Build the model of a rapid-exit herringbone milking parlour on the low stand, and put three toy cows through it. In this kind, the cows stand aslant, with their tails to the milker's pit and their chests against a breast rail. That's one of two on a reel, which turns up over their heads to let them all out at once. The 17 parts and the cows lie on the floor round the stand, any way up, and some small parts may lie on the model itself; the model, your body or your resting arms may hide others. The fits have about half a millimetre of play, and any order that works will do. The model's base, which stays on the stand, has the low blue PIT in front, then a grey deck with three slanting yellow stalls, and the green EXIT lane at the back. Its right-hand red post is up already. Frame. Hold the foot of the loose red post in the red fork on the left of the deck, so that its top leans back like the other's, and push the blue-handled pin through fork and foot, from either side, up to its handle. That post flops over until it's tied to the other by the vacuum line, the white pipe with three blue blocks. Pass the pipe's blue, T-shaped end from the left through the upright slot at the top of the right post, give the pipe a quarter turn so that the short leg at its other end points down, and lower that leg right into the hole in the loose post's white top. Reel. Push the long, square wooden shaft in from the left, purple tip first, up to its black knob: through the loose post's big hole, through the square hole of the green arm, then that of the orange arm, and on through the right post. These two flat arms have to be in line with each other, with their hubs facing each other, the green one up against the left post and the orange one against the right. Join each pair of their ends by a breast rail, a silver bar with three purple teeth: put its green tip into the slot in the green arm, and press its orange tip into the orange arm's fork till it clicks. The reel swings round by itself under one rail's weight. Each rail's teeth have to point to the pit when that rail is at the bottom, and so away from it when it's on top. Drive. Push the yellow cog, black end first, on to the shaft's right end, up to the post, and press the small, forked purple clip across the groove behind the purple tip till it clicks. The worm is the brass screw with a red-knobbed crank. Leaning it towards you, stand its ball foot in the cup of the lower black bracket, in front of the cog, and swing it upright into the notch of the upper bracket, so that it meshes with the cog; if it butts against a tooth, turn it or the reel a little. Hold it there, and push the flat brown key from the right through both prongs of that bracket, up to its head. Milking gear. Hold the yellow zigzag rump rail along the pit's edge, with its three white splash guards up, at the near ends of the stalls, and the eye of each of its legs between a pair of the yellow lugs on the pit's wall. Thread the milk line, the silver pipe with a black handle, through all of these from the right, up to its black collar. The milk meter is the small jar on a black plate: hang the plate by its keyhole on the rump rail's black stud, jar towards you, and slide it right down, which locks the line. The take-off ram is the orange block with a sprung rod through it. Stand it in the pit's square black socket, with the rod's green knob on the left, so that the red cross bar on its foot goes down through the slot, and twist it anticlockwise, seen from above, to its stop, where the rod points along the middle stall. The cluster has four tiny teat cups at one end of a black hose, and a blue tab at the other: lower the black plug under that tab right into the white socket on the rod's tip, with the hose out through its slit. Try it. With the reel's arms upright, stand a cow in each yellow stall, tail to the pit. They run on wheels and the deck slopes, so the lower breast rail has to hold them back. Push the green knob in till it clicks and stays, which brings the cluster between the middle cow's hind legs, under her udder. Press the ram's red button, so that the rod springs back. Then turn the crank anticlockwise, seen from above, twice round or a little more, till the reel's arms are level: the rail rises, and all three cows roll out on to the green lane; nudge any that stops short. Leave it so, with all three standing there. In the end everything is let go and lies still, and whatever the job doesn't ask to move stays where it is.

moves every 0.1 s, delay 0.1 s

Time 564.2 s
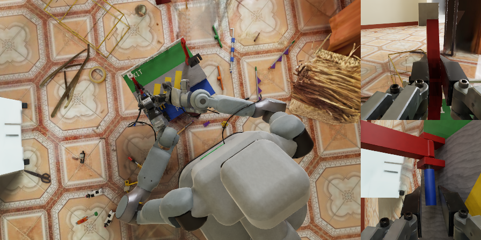C587 R452795295411544510545585527019e607777274 L444770312449498586586501551012e446758165

R504501497
R504500497
R504500496
R504501494
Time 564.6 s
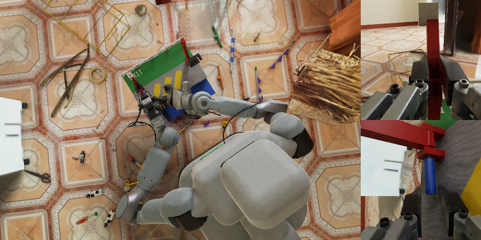C587 R453795292411544510545585527019e609777272 L444770312449498586586501551012e446758165

R505501494
R504501497
hold
hold
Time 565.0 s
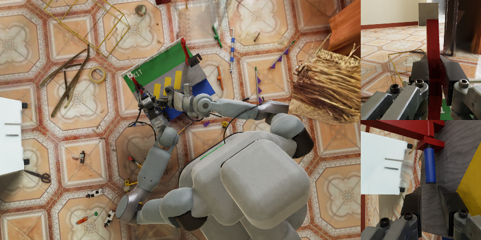C587 R454795290411544509545585527019e610777271 L444770312449498586586501551012e446758165

hold
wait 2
R500500501500501500481
R500500500500501500481
R499500499500500501490
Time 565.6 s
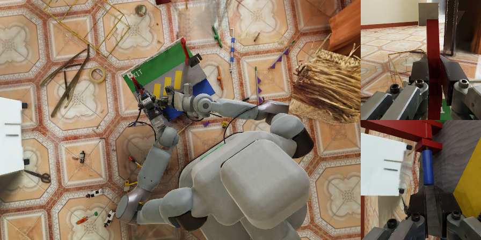C587 R455796291411545510546585526005e610777271 L444770312449498586586501551012e446758165

hold
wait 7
R499499502
R498499504
R497499506
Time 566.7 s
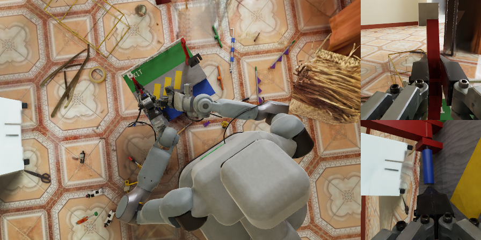C587 R454796291411544510545585526000e610777271 L444770312449498586586501551012e446758165

R496499507
R497498507
R499498505
R500497505
